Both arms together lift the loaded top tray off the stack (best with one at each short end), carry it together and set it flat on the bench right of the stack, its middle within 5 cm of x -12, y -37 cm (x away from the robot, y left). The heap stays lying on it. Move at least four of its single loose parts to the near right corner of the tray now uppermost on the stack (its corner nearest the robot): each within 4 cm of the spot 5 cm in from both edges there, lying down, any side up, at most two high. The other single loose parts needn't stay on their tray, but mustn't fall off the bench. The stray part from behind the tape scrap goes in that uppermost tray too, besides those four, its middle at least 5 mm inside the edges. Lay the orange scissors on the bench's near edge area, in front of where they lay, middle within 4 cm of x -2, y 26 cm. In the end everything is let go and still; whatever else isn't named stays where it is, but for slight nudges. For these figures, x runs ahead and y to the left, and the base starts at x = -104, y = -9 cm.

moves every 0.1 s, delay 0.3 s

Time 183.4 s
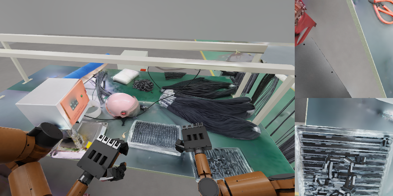C539 R557679360508599511438514423023e621633286 L468659325537592516484489598041e381621311 E500539

R491499501500497500500e498497508
R492501501e497498507
R494503501501499500500
R494504500
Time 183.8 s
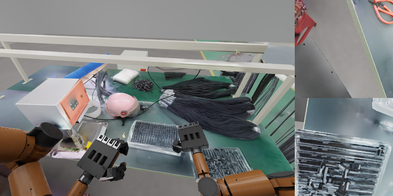C539 R552679360507599512444514419023e621633288 L468659325537592516484489598041e381621311 E500539

R494503501500499500500
R494502501
R495502500500499500500
R496502500
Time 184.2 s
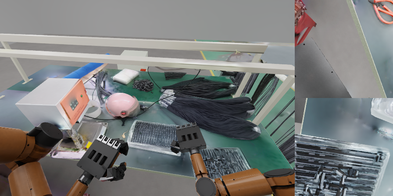C539 R549680360507599512445514418023e619632289 L468659325537592516484489598041e381621311 E500539

R497502500
R496502500500499500500
R496502500
R498502500
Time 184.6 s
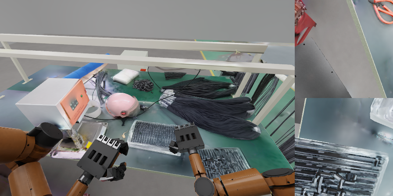C539 R547681361507599512446514417023e618632289 L468659325537592516484489598041e381621311 E500539

R498501500
R497501500
R498501500
R499501500e500498506
